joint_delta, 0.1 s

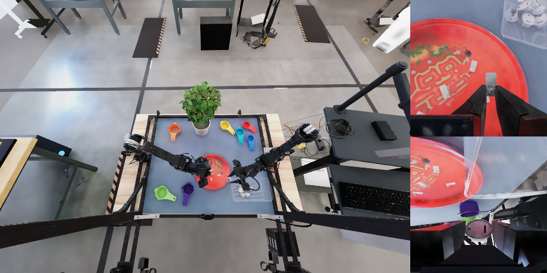R joints 31 74 32 6 10 18, -166 -136 133, -28 76 -58, -96 -22 17, 33. L joints -19 107 68 -9 -8 -30, -127 -8 109, -7 -69 -73, -96 -16 24, 8. Camera -301 19 1035, 43 0 -90, 0 -100 0

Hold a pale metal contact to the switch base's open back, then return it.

R518500520441509465467 L503515524449512542492
